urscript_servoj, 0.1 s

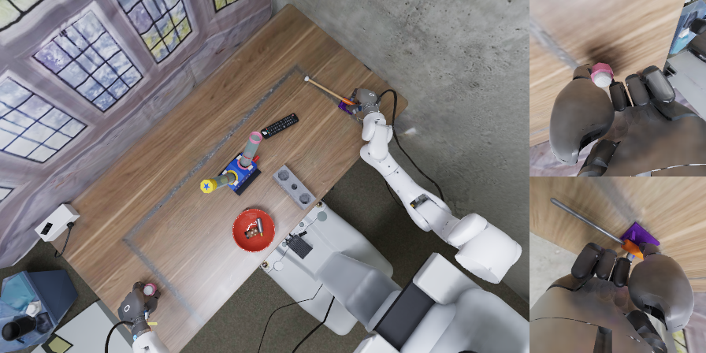R joints -64 -17 10 -106 -72 -52 37, 471 -545 27, 24 0 -97, -16 99 -4, 15, tips -44 -149 233, -42 -174 233, -17 -140 135, 2 -140 134, 18 -144 125. L joints 50 63 11 -67 30 -17 -18, 545 551 35, 0 -1 -100, 93 36 0, 41, tips -63 139 229, -62 193 229, -28 144 137, -6 147 132, 11 152 128. Camera 395 82 1123, 11 -13 -98, -74 -68 0
servoj([-1.1110, -0.2919, 0.1805, -1.8449, -1.2637, -0.9108, 0.6416]) # right
rq_move(214) # right
set_thumb([-0.044, -0.149, 0.233]) # right
set_index([-0.042, -0.174, 0.233]) # right
set_middle([-0.017, -0.140, 0.135]) # right
set_ring([0.002, -0.140, 0.134]) # right
set_little([0.018, -0.144, 0.125]) # right
servoj([0.8682, 1.1068, 0.1883, -1.1768, 0.5245, -0.3009, -0.3189]) # left
rq_move(145) # left
set_thumb([-0.063, 0.139, 0.229]) # left
set_index([-0.062, 0.193, 0.229]) # left
set_middle([-0.028, 0.144, 0.137]) # left
set_ring([-0.006, 0.147, 0.132]) # left
set_little([0.011, 0.152, 0.128]) # left

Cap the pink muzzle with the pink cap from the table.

rq_move(255) # right
set_thumb([-0.044, -0.148, 0.233]) # right
set_index([-0.042, -0.173, 0.233]) # right
servoj([0.8912, 1.1245, 0.1704, -1.2025, 0.5083, -0.2908, -0.3365]) # left
rq_move(255) # left
